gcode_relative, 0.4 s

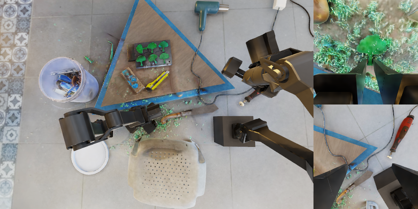R 210 -271 250, 20 -13 -97, -50 -87 1, 86. L 61 145 14, 0 0 -100, -64 77 0, 13. Camera 55 34 796, 10 5 -99, 0 -100 -5

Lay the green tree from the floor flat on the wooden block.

T2 G91 G1 X0.8 Y-2.3 Z14.6 A-0.4 B-0.2 C0.1 S0.3
